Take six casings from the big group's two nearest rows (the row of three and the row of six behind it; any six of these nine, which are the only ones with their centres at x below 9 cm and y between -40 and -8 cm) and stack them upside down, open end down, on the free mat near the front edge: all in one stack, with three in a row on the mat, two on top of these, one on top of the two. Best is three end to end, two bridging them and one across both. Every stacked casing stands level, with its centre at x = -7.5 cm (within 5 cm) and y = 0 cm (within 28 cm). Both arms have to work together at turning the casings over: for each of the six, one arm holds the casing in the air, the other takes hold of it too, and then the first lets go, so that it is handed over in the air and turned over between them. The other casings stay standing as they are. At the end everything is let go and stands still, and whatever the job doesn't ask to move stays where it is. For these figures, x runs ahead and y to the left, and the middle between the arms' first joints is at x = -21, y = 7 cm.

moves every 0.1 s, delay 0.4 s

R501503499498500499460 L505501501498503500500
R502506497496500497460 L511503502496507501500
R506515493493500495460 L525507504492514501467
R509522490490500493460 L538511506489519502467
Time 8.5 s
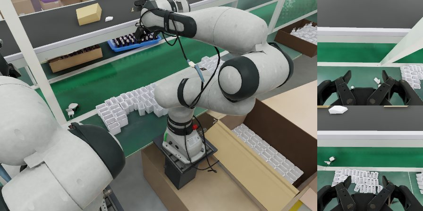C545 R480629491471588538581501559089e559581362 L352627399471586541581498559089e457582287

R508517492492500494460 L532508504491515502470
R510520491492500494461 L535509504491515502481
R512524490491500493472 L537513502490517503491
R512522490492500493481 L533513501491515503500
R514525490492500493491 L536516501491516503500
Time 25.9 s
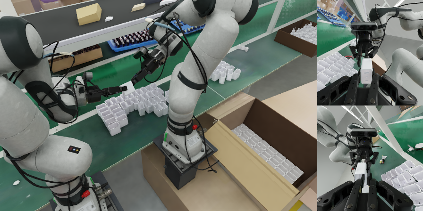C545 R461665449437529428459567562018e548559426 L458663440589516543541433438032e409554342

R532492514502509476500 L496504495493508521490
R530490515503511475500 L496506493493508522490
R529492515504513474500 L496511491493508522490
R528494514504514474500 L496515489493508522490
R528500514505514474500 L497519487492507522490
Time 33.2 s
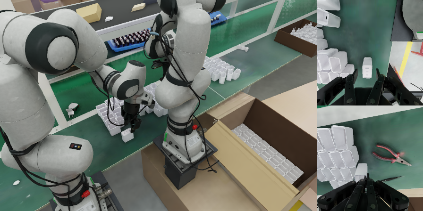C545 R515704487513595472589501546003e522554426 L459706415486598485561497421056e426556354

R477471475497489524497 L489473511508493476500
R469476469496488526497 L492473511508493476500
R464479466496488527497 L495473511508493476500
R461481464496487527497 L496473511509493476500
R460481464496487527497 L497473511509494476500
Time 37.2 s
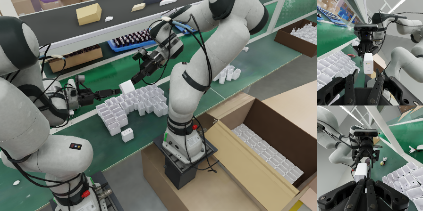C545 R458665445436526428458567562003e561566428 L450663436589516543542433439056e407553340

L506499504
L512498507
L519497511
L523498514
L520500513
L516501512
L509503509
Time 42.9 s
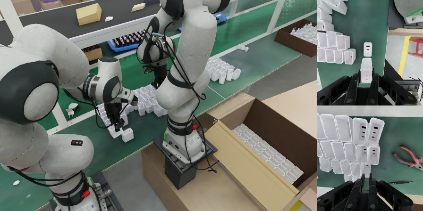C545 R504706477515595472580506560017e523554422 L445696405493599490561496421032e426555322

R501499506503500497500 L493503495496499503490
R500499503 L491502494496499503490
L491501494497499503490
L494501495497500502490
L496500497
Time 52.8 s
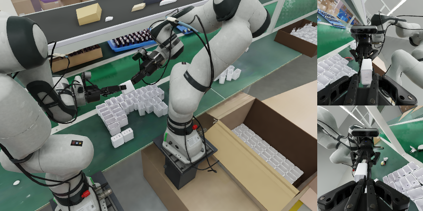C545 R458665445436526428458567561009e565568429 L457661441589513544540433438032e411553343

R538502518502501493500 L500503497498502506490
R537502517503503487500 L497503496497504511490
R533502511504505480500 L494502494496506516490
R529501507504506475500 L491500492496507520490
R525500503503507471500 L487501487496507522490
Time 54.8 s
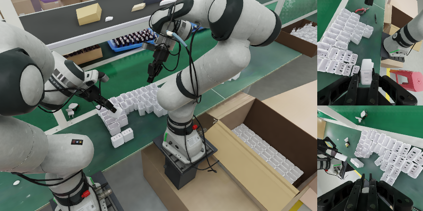C545 R485673465463583458541555572018e555562397 L443680419551586507566467432032e419555317

R523545513505508477500 L484517470495504516490
R523547513505509476500 L483518468495505517490
R520542511505508478500 L483517471495504515490e521508485
R519540510505508478500 L483517472495505516490e521508486
R517536509505508479500 L483517473495505516490
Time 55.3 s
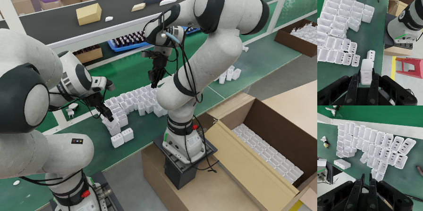C545 R490686469479591465560541569017e545557403 L440686411532595500566477429032e423557311

R515532508505507480500 L484516473494504515490
R512524506504505484500 L486512478495503511490
R510518505504505485500 L487512480495503511490
R509513506504505485500 L487512481495503511490
R508510507504505485500 L488512482495503511490
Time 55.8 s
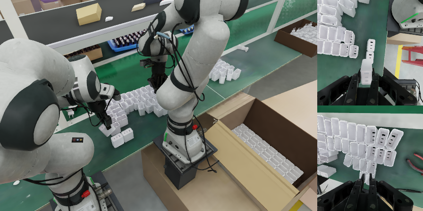C545 R494698473495595470572524564017e534554412 L437690404514599495565487425032e428558308

R506509507504505486500 L488512483495502510490
R506508506504504488500 L489511484495502509490
R505506505504503491500 L489512485494503512490
R505505505503502493500 L489513485493504515490
R504503504503501495500 L490512486492504514490
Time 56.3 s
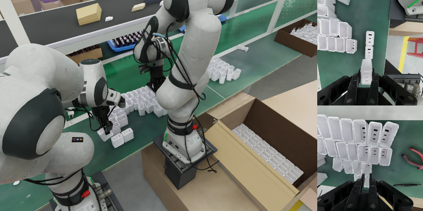C545 R496705473510595471580510560017e525553419 L435694400498600491563494422032e431559307

R504503504503500496500 L493509490493502509490e514498516
R503502504503500496500 L495506492494501504490e510498513
R503502503503500496500 L494504492494500502490
R502502503502500497500 L494503492495499501490
R502502502 L494503492495499501490
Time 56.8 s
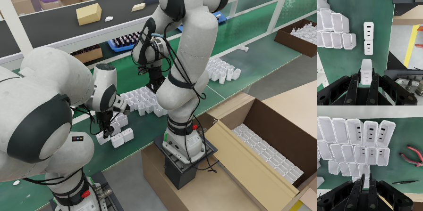C545 R497706474515595472582504557017e522554421 L433697397482598490559502419032e434559308

R502501501 L496502492495499501490
R502501501 L498501494496500500490
L499500497
hold
hold
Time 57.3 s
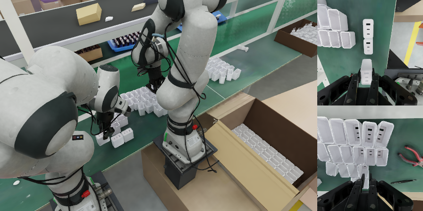C545 R497706475518595474582501558017e521554421 L432698396479597488559502419032e436559310

hold
hold
hold
hold
R499501500 L503499502
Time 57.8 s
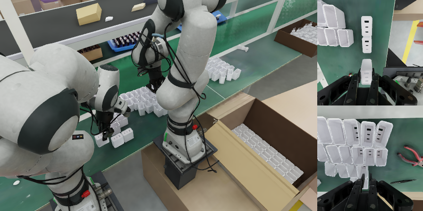C545 R498707475518595474582500557017e521554422 L432698395479597484559500419032e437559312

R499503500500498500500 L505499503
R499509500 L506506503
R499515500 L506513502
R500520499 L505525502
R500522498 L505534503
R499521496 L506538504
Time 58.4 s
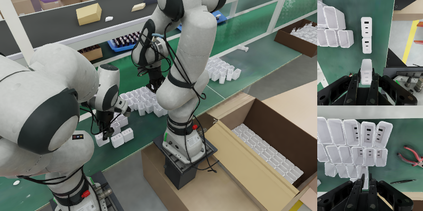C545 R497707475518595474582500557017e521554422 L432698395479597485558500419032e437559313

R497519496 L508539503500497499490
R495514495 L509535502500497498490
R494510495 L511530501501497498490
R494506496 L511522501501497497490
R494503497499500503500 L510516501501498498490
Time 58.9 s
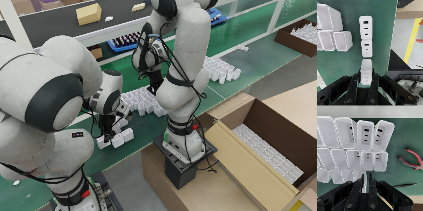C545 R498712476520595476581498558017e516555427 L432704396477596485557500418032e437557321

R493502497499500503500 L509510502502498498490
R493501496499501503500 L507507502502498499490
R494500496498501503482 L506505502503498499490
R494499496498500503482 L505504502503498499490
R497492497499500502485 L505503502503498499490
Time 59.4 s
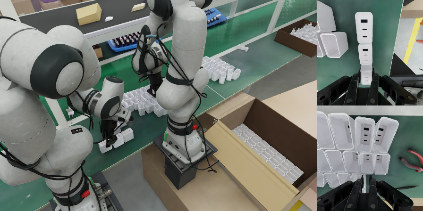C545 R499716476521595476581497559017e513556430 L433713396478596483558499418032e433555338

R501486499 L504503501503498500490
R503473499 L503502500502499500524
R504460499 L501501499501499500524
R504449499 L499495498501500500524
R504442498 L499489498501500500516
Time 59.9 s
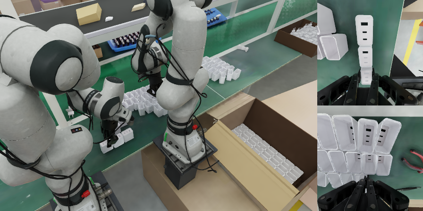C545 R498716475519595475581499559003e514555429 L434714397479596483559498419032e432555340

R505453498 L499488499501500500506
R505456497501501502497 L497478499
R506458496500500503497 L496468498
R504460493498497508497 L496462501501500497500
R501461491497494514497 L498458505502499493500
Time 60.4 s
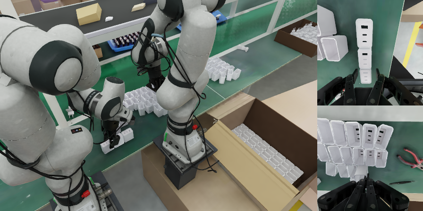C545 R497704476518595474580501560003e522554421 L436714397480597484560499420056e433555339

R495466487496492519497 L501459511504497486500
R488471482495492522497 L503463514505496481500
R482476477494491524497 L506467516506495477500
R478480473494490525497 L509471517506495475500
R475483471494490525497e535513478 L512473517506495474500
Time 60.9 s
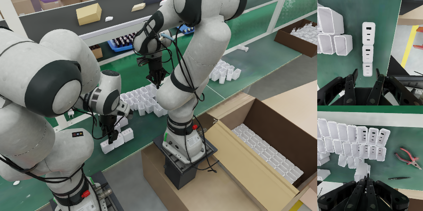C545 R496692476511596474578509562003e534554410 L435706399485598485563498422056e434556327

R474483471494490525497e534514482 L514473518506495474500
R474483471494489525497 L516473519506495473500
R474482472494489525497 L519471520506495473500
R474482472494489525497 L521470522507495472500e488498499
R473482473493490525497 L522469524507495472500
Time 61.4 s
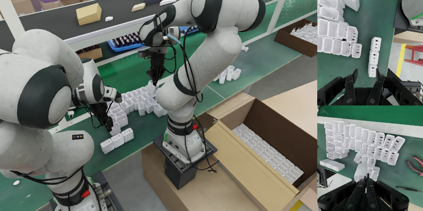C545 R490685471487594468565532569003e545557403 L435696407512599494568487428056e431556318

R473482473493490525497 L521469526507495472500
R473481473493489526497 L519469528508495472500
R474481473494489526497 L518469529508494471500
R474481473494489525497 L517469529508494471500
R474480473494489525497 L518469529508494471500
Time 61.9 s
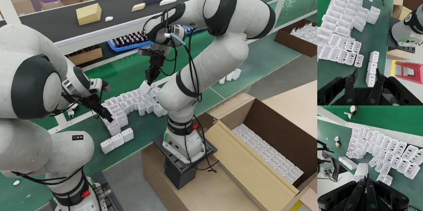C545 R481680465466585460544552574003e553560401 L437688415540591505570473434056e426555318

R473480474493489525497 L518469529508494472500
R474480474493489526497 L518469528509494472500
R474480475493489526497 L518468528509494472500
R476479477493490525497 L518468526510494473500
R478479479494490523497 L517470524510494475500
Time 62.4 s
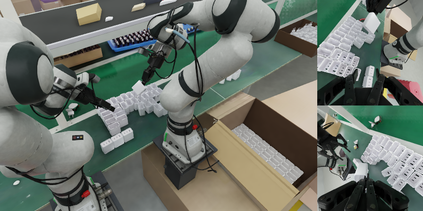C545 R473675458450570450517565574003e560563405 L441679424565574517566456439056e421554322

R483481484495492519497e508506521 L514474521509495480500
R486482487495493516497e505505520 L512476518508496482500
R488484489496493514497 L511478516508496484500
R490486491496494513497 L509479514507497485500
R491487491496494512497 L508481513507497487500
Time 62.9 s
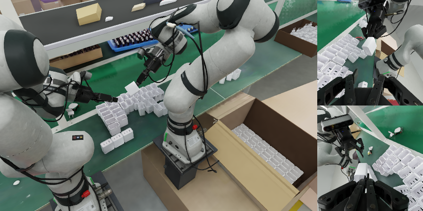C545 R464671450439551440490570571003e564566414 L446672430581550529557443441056e417553329

R493488492496495510497 L507482512507497488500
R493488492495493514497 L507481513508495484500
R493488492494491518497 L507481512510493479500
R495490494495493515497 L505484510509494483500
R498493497496495510497 L502489508507496489500
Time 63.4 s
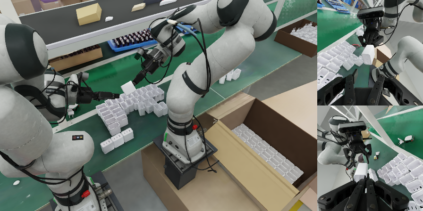C545 R460668447436541435475569568003e566567420 L449668433586536535550436441056e414553335

R500493498497496505497e494498511 L500490508506497493500
R501493498497497503497e494497506 L500487508506498495500
R502494498498498502497 L500486508506498496500
R502495498498498502497 L500485508506498497500
R501497498 L500489507504499498500
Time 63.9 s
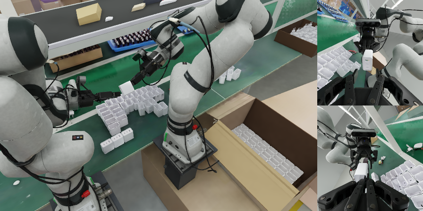C545 R458667445435530430462567564003e566569428 L450666434589521540543432441056e412553341

R500498499 L500492505503500499500
L501495503
L501498501
hold
hold
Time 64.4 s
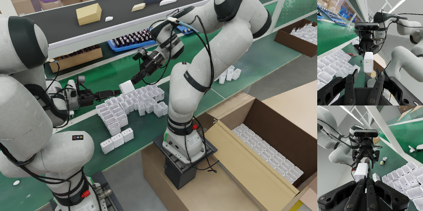C545 R458665445436527428459567562003e565569428 L450664436589516543542433439056e411553342

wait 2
L507500503
L512499506
L518499511
L522500513
L519502512
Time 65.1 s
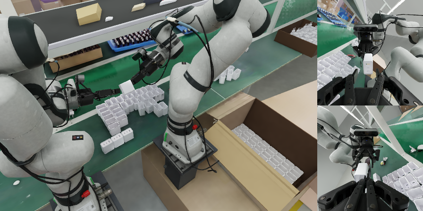C545 R458665445436526428458567561003e565568429 L450663436589516543541433438056e411553342

L514505510
L507507507498499502500
L502508505497499502500
L499509503497499502460
L498508502497500502460
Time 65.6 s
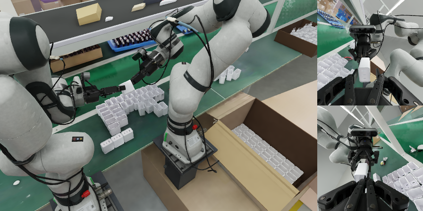C545 R458665445436526428458567561003e565568429 L457661439590513543540434437056e412553342

L497508502497500502460
L498506500498500502460
R500502502e496497499 L500504499498501501467
R500502502e496497499 L500504499498501501468
R501502503500501500515 L500504499498501501468
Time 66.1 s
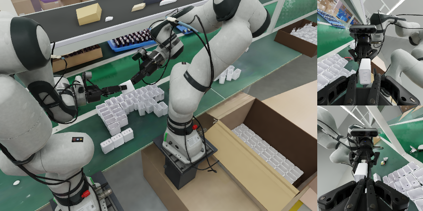C545 R458665445436526427458567561003e565568429 L458661440589514543541434437037e413553343

R502501504500501500515 L500504499
R510501509500501499513 L500504499
R517501512 L500504499
R527500516 L499504499
R534500518 L498504499
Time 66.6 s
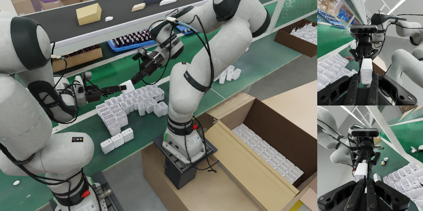C545 R458665445436526427458567561009e565568429 L457661441589514543541434438032e413553343

R537501516502499494500 L497504500498502506490
R537501514503500489500 L496504499497503511490
R534502507503502482500 L496504498496505517490
R531502502503504476500 L496502495495506520490
R528503497503505473500 L495501491495507522490
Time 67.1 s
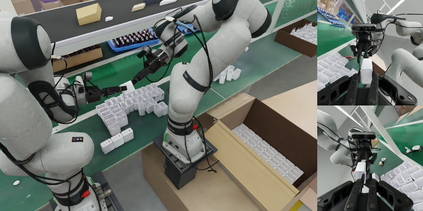C545 R463664451433525430460567563018e564568427 L458662440589515542541433438032e413553343

R527505492502506472500 L494502488495507523490
R525507491503507472500 L494505485496508523490
R524508492503508473500 L495507483496508523490
R522511494505509473500 L496510481495508523490
R522514496506510473500 L497512480495507524490
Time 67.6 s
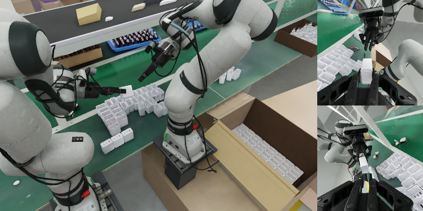C545 R473664457435542436478570568018e562565415 L456667439586538533550439439032e415553337

R522518497506511473500 L498513478495507524490
R523521499506511473500 L499513476495508523490
R524525500507511472500 L500514474495508523490
R524528501507511472500 L499515472495508523490
R525532503507511472500 L499516471495508523490
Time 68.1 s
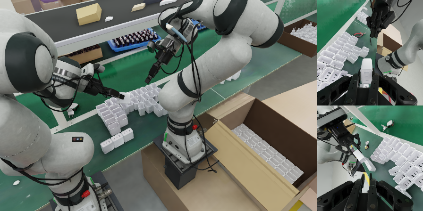C545 R481666456445561442504571571018e560564401 L453671434575563521560450437032e419553329

R526535504507511472500 L498517470495508523490
R528539506507511472500 L497517470495508523490
R529542507506511472500 L496517470495507523490
R530546508506510472500 L494518471495507523490
R530548508505510472500 L493518472495507523490
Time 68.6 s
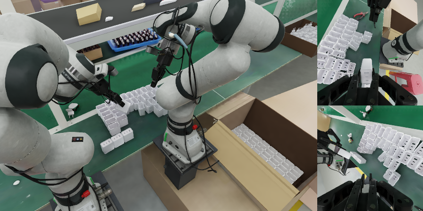C545 R488674458460578452533561572018e557564392 L452677427553584507565465433032e423554323

R524538506504507478500 L492513478497505517490
R522536505503506478500 L492512480497505516490
R520533506504506479500 L491511482497505515490
R519531506504506480500 L491511482496505515490
R516523504503504484500 L493508486497503510490
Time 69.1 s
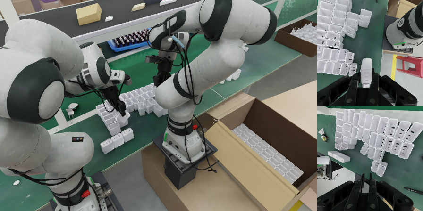C545 R497688461481591463559541570017e549560394 L453684418523597495566481428032e428555320

R514520503503504485500 L495507488496503509490
R513518504504504486500 L495507488496503509490
R512517504504504486500 L496507489495503509490
R511516503504504487500 L497506489495503508490
R510514503504503487500 L498506489494503507490
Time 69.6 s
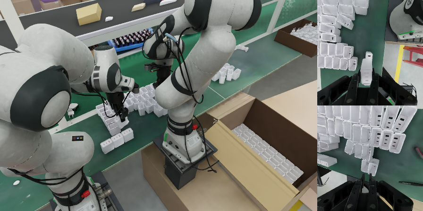C545 R501698462496594465570527566017e539555403 L452688413505600492564491424032e431556319

R509512503503502489500 L498505490494502506490
R509511503504503486500 L497505490493503509490
R509511504505505483500 L497506490492504513490
R509510504505505483500 L497505490492504513490
R507507505504503487500 L499504491493503509490
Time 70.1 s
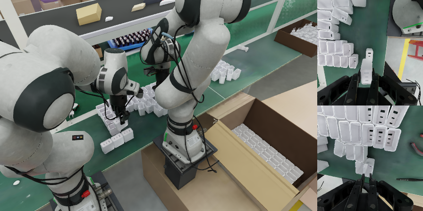C545 R503703463505594467576518563017e534554408 L451689411495600492562497422032e433556320

R506504506503502491500 L499502493494501504490
R505502506503501494500 L497501493495500502490
R505501506503500495500 L495500493496500501490
R504501505503500495500 L495500493496500501490
R504501505503499495500 L496500494497500501490
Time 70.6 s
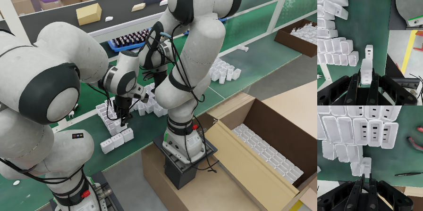C545 R504706462517593468580506559017e529553413 L451691410480597488559502419032e435556325

R503501504502500496500 L498499496
R502501503 L499500498
R502501502
hold
hold
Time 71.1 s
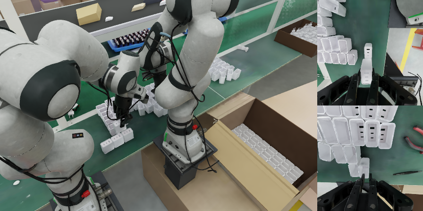C545 R505706463520593470581502559017e527553414 L451692409479597486559501419032e435556326

hold
hold
hold
hold
hold
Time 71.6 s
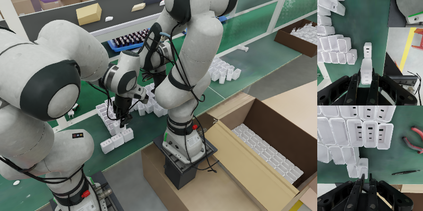C545 R506707464522593471581500559017e526553414 L450691408479597485559500420032e435556327

R500501498500501501500 L502504501
R502503496500503501500 L505509503
R502509496500503501500 L505516503
R501515496 L505523504
R500520495 L505526503
R500523494 L505526502501497499490
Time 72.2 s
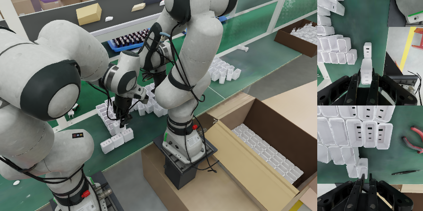C545 R506707464522593471581500558017e526553415 L450692408479596484559500419032e435555327

R500522494 L504521501501497499490
R500519494 L504516501502497499490
R499515494 L503511502502498499490
R498510494 L503507502502498499490
R497506495 L502504502503498499490
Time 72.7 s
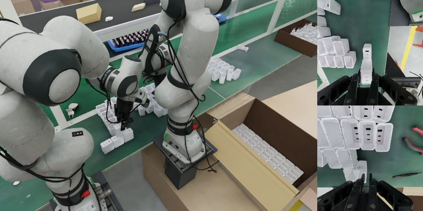C545 R506710465521594472582499558017e523553418 L451697409477596484557500418032e433555334

R496503495 L502503502503498500490
R495502496499502502500 L502503502503498500490
R495501496499502502500 L502503502503498500490
R495500496499502502482 L501502501502498500524
R496499496499502502482 L500502499501499500524
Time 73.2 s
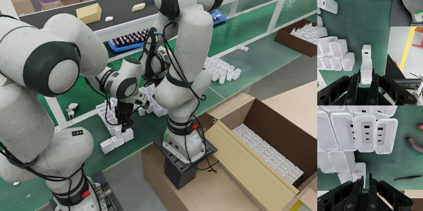C545 R507716464522593471582498558017e519554424 L451701408478596482558498419032e432555339

R499493497499501501486 L499495499501500500524
R501486498 L499489499501500500516
R503473499 L500477499501500500506
R504460499 L500467498
R503448500 L499460499501499496500
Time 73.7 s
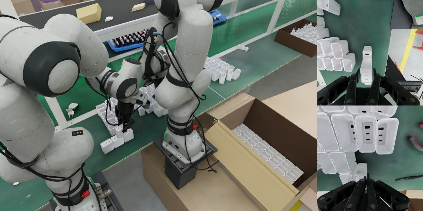C545 R506716464521593471583499556003e519554424 L452701409479596484559500420045e432555339

R504441501 L499457501502498492500
R504442500501498503497 L498461506503497485500
R504445499501497505497 L497467508505496480500
R501452497500494511497 L496474508505495477500
R498457495499491517497 L497479508506494476500
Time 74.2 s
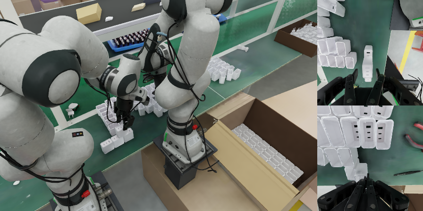C545 R506710463520593468583501555003e524553418 L452696410480597485561500421056e433555334

R491465492497489521497 L499481511507494475500
R483470488496489524497 L502482513508494475500
R477475485495488525497 L503482514508494474500
R472478483495487526497 L503482514508494474500
R470480482495487526497 L503482515508494474500
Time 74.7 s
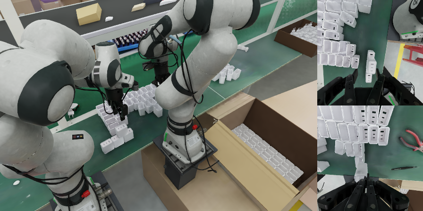C545 R504692464511594469580510559003e540556400 L450685416506599490567489427056e432556321

R469481481495487526497 L504482516509494474500
R469481481495487526497 L505481516509494474500
R469480481495487526497 L506481516509494474500
R470480482495487526497 L507481516508494474500
R470480482495487526497 L508481516508494473500
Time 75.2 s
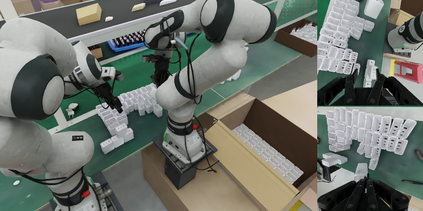C545 R495685461487592464564536568003e551561394 L448680422537593501569474433056e427555320

R470479483495487526497 L510480516508494472500
R470478484495487526497 L510479515508494472500
R470477485495487526497 L510479515508494472500
R471477487495487526497 L510478514509494472500
R471476488495486526497 L511478514509494473500
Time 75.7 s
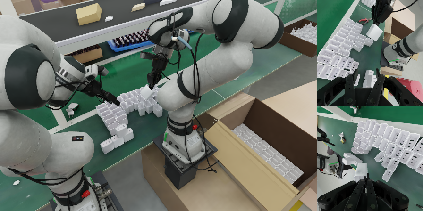C545 R483680456465582455540557572003e559564396 L446675428561578516567460438056e422554322

R472476488496486526497 L510477514510493473500
R473478489496487525497e504501533 L509478513510493474500
R476480490496488523497e500499533 L508480511509493475500
R483484493497490518497 L506483509508494480500
R487486495497490515497 L504485509508495482500
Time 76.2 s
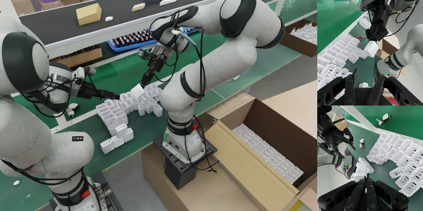C545 R471674450448565445510569572003e565566404 L448670432580554528558445440056e417553328

R490488496498491514497 L502485508508495485500
R491488497498492513497 L501486508508495486500
R493489498498493511497 L501487508507495488500
R494489498498493510497 L501487507507495488500
R496491499499495508497 L500488507506496491500
